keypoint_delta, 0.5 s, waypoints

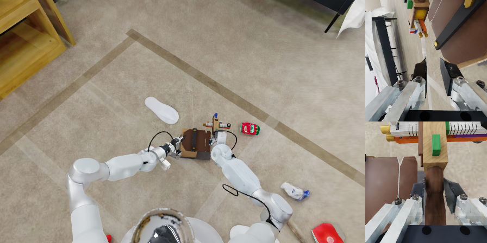R 223 1386 546, 5 79 61, 100 1 -9, 24. L 33 1328 524, 65 43 63, -35 90 -26, 19. Camera 1531, 2 90 43, 100 -2 0

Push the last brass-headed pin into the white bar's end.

R497513496523501498476501502 L500500500501496502498504499
